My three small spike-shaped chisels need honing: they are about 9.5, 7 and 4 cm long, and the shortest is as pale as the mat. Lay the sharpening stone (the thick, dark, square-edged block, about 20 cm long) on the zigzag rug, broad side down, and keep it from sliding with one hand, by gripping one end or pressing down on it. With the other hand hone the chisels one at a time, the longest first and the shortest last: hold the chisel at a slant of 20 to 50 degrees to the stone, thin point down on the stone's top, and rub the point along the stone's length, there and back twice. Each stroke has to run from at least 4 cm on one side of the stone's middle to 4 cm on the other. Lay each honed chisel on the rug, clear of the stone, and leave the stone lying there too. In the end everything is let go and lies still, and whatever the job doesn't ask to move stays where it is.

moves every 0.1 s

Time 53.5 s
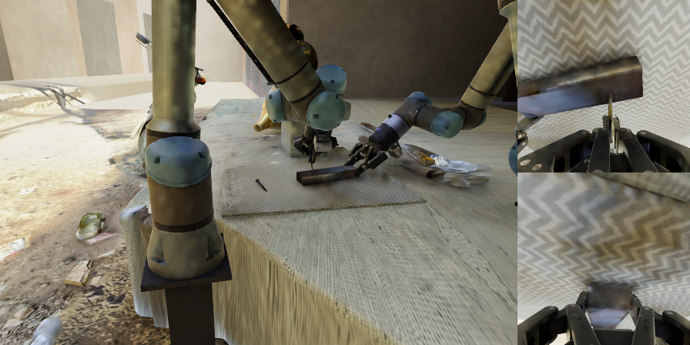C518 R572583496429567478530500405057 L541572495498580560400501496006

L499504500
L499503500
L499503500
L499503500
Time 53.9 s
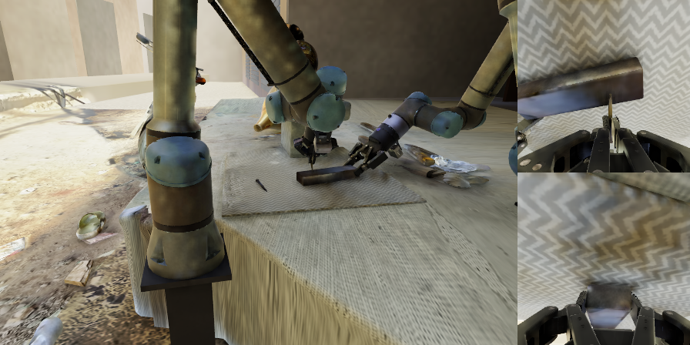C518 R572583496429567478530500405057 L541573495498580560400501496006

L499504500
L500500500
hold
hold
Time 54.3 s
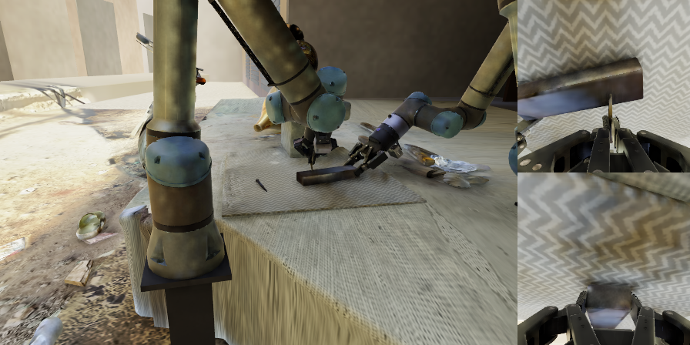C518 R572583496429567478530500405057 L540573495498580560400500496006

hold
hold
L504501501
L508503503
L512503504501500500494
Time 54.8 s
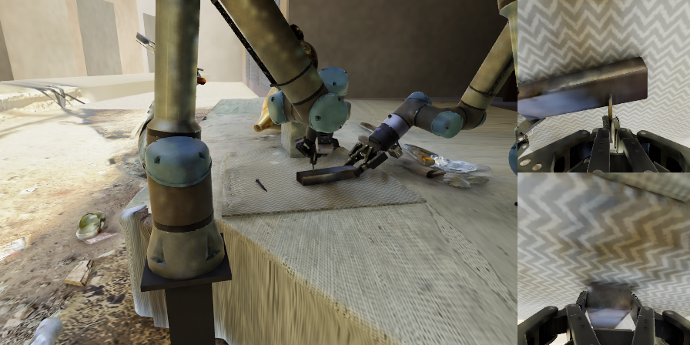C518 R572583496429567478530500405057 L542573495498580560400500496006

L514502505
L515500505
L516500505501500500494
L510500503
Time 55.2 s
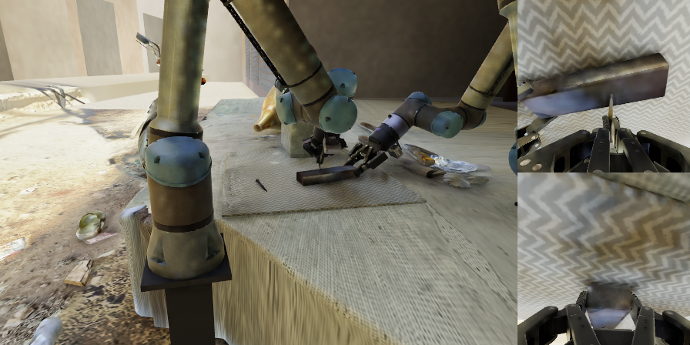C518 R572583496429567478530500405057 L548574497498579561400501496006

L510500503
L512500504
L515501506501500500494
L515501506
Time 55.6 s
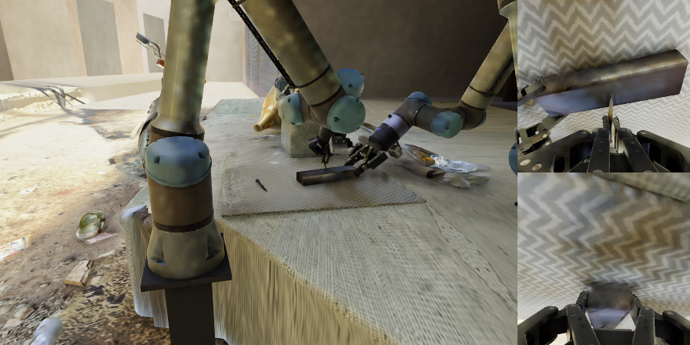C518 R572583496429567478530500405057 L552573498498579562400501496006

L515500505502500500494
L516500505
L511501504
L511501504
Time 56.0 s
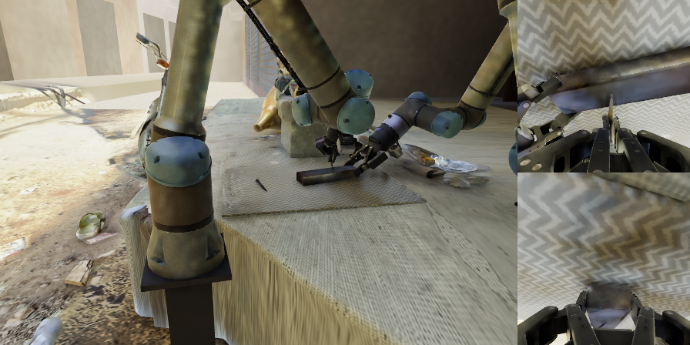C518 R572583496429567478530500405057 L558573500499578563400501496006

L512500504501500501494
L515500505
L515500505
L515501505501500500494
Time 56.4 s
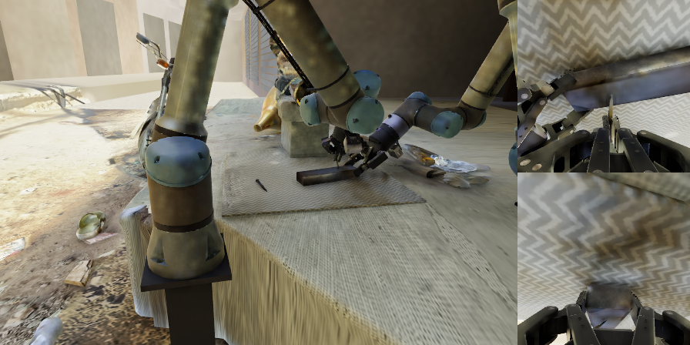C518 R572583496429567478530500405057 L563573501498577564400501496006

L515501505
L511501504
L502501501
L494501499501500500494
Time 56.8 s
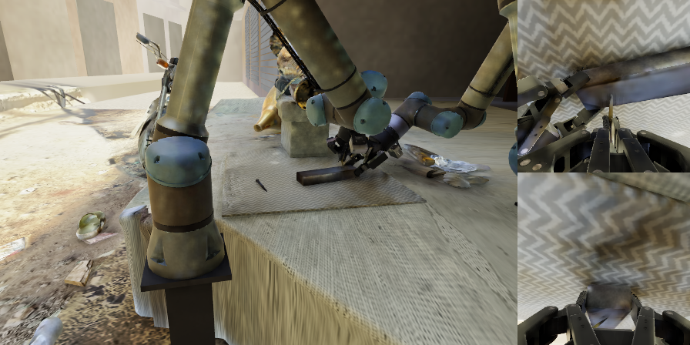C518 R572583496429567478530500405057 L566573502498577564400501496006

L487501496
L485501495
L484501495501500501494
L484501495
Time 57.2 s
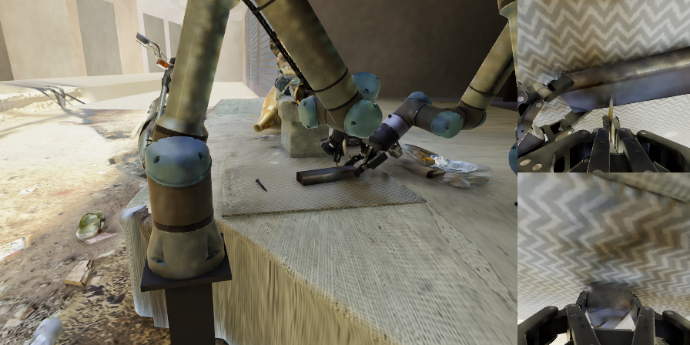C518 R572583496429567478530500405057 L561573501498576565400501497006

L489501497
L489500497501500500494
L488500496
L483500495
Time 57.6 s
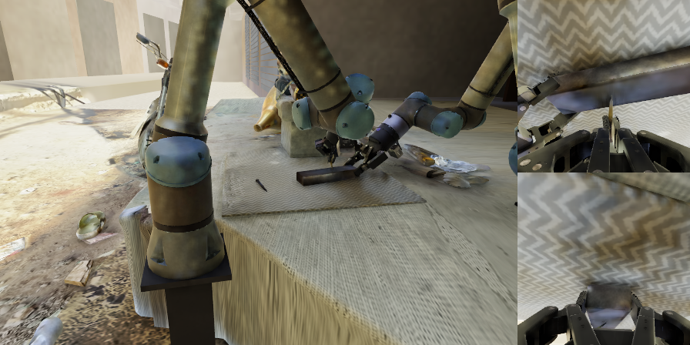C518 R572583496429567478530500405057 L557574500498575566400500497006

L484501495501500500494
L484501495
L484500495502500500494
L488500496
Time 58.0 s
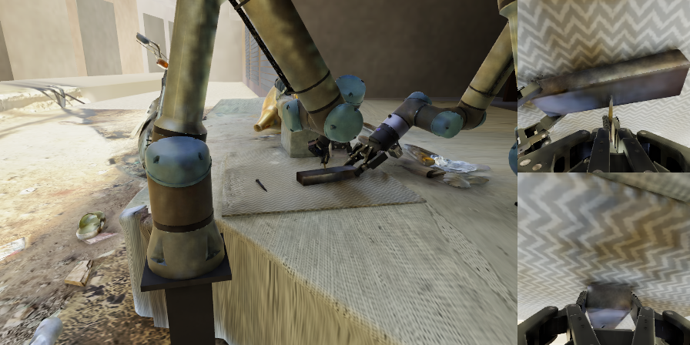C518 R572583496429567478530500405057 L551574498498574567400500497006

L488500497
L487501496
L483500495501500500494
L484500495
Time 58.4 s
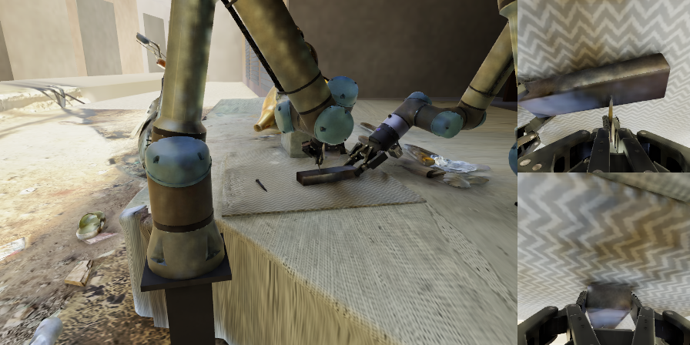C518 R572583496429567478530500405057 L546574496498574568400501497006

L484500495
L484501495501500500494
L488500496
L497501500
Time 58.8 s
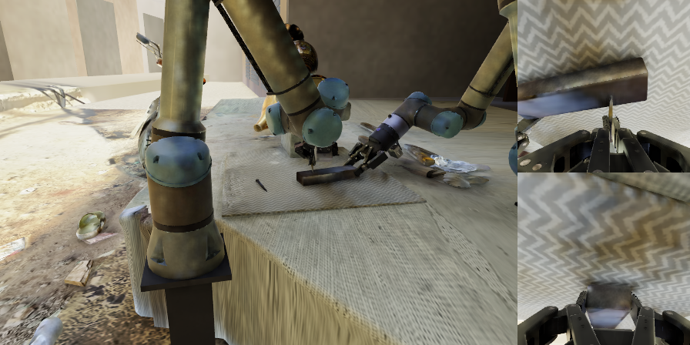C518 R572583496429567478530500405057 L541574495498573568400501497006

L506501502
L511502504501500500494
L514501505
L515500505502500500494
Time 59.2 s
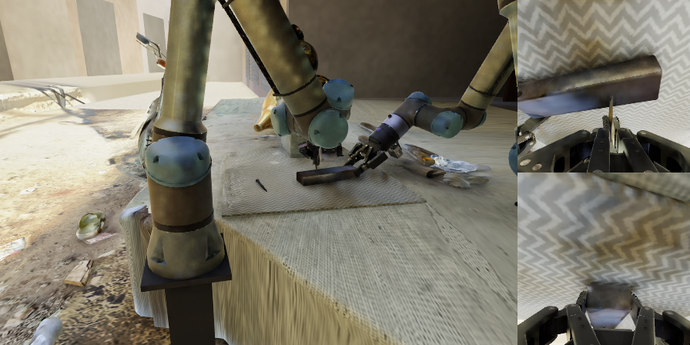C518 R572583496429567478530500405057 L545574496499572569400501497006

L515500505
L510500503
L511500504
L511500504501500501494
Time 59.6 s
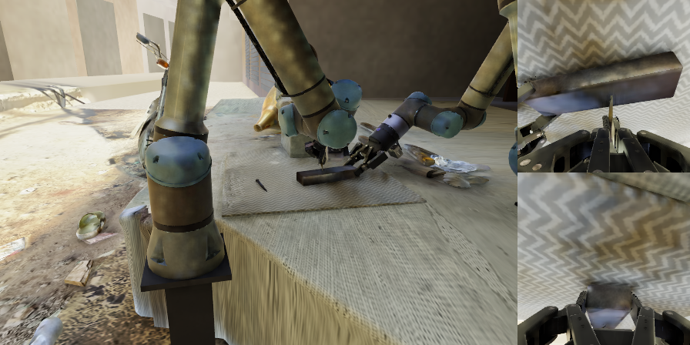C518 R572583496429567478530500405057 L550574497499571570400501497006

L515501506
L515501505
L515501505501500500494
L514500505
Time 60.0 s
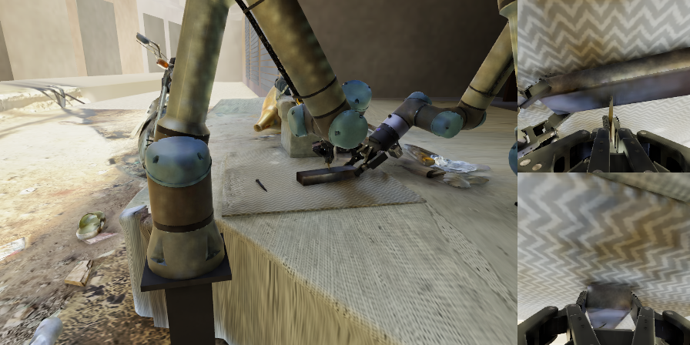C518 R572583496429567478530500405057 L555574499498571571400501497006

L511500504
L512500504
L512501504501500501494
L515501506
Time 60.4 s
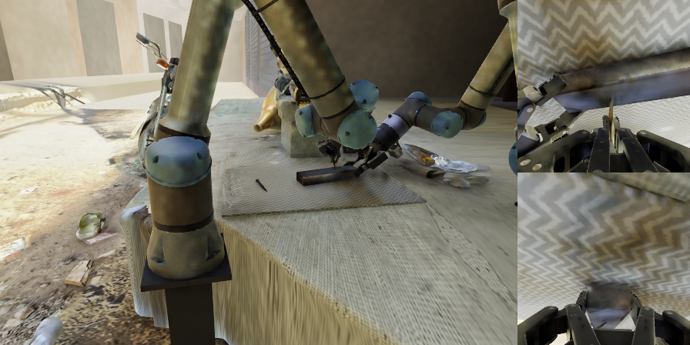C518 R572583496429567478530500405057 L559574501498570571400501497006

L515500505502500501494
L515500505
L515500505
L511501504
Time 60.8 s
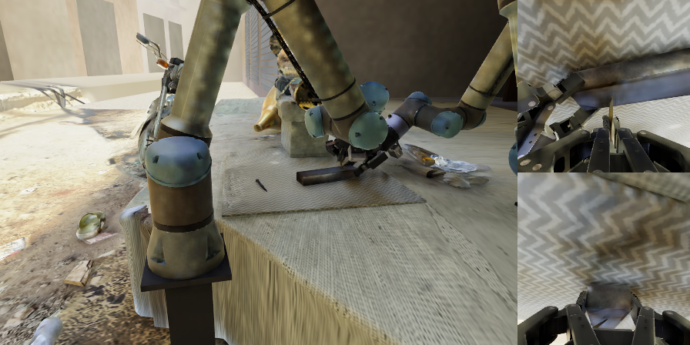C518 R572583496429567478530500405057 L566573502498569572400501497006

L502501501501500500494
L493501499
L487501497
L485501496
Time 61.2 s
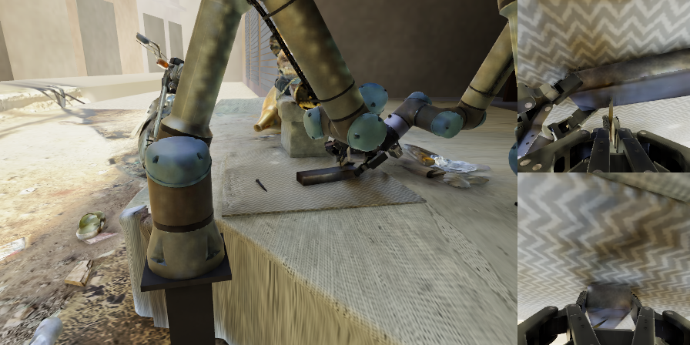C518 R572583496429567478530500405057 L565574502498568573400501497006

L483501495501500500494
L484501495
L489501496
L489501497501499500494
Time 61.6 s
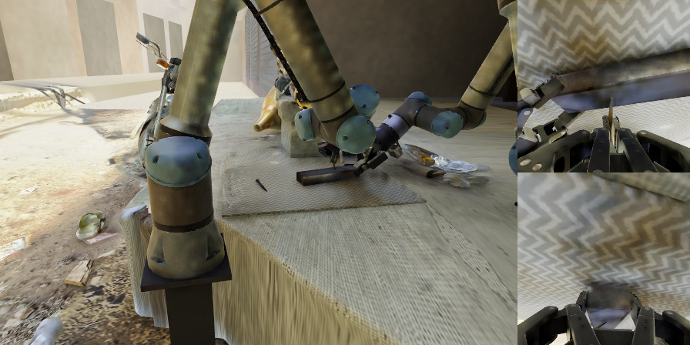C518 R572583496429567478530500405057 L559574500498568574400501497006

L487501496
L483500495
L484500495501500500494
L484500495
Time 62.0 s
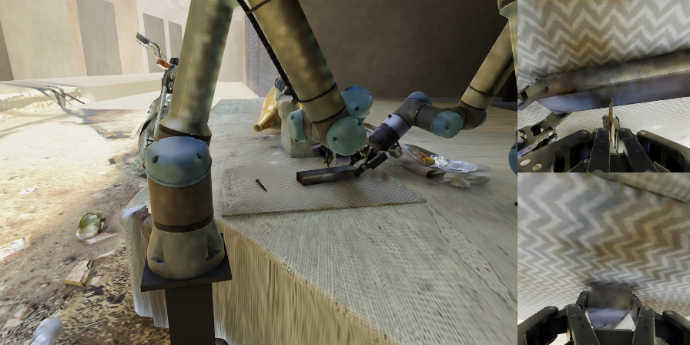C518 R572583496429567478530500405057 L554574499498567574400501496006

L484501495502500500494
L488500496
L488500496
L487500496
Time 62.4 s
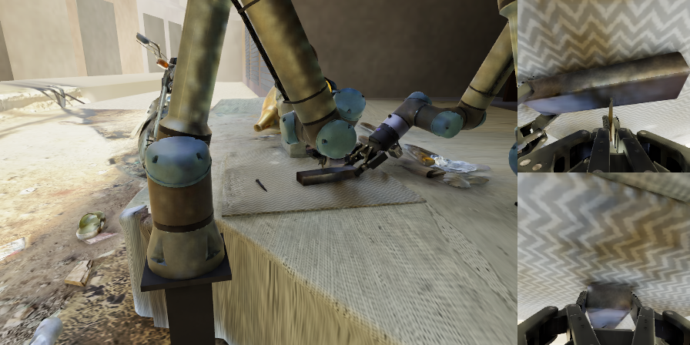C518 R572583496429567478530500405057 L549574497498566575400501496006

L484500495501500501494
L484500495
L484500495502500500494
L484500495
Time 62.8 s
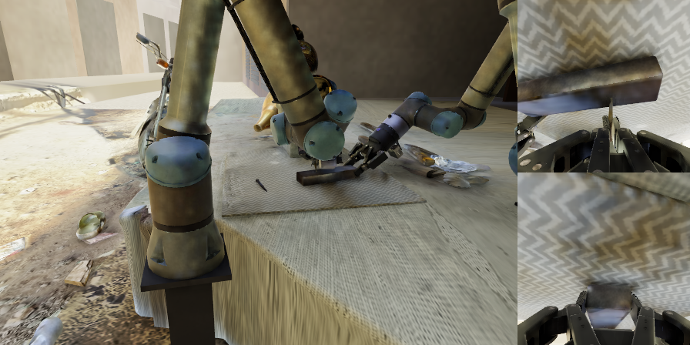C518 R572583496429567478530500405057 L543574496497565576400501496006

L488500497
L486486496
L484472495
L469461490
